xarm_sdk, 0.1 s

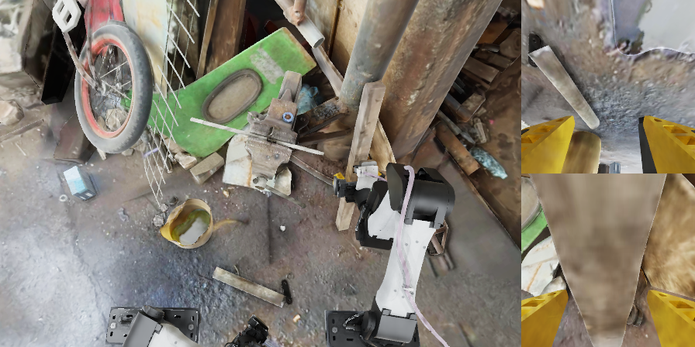R 420 -273 301, 87 9 -48, 11 -99 2, 84. L -34 49 130, 26 8 -96, -76 63 -16, 74. Camera 50 7 1269, 36 1 -93, 2 -100 0
right.set_servo_cartesian([420.4, -272.7, 301.5, 177.2, -61.1, 8.8])
right.set_gripper_position(763)
left.set_servo_cartesian([-34.1, 48.9, 129.7, -170.6, 13.0, -127.2])
left.set_gripper_position(666)

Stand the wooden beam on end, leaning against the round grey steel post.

right.set_servo_cartesian([417.6, -271.0, 295.6, 177.5, -60.6, 9.1])
right.set_gripper_position(770)
left.set_servo_cartesian([-34.0, 48.9, 129.6, -170.6, 12.9, -127.2])
left.set_gripper_position(679)
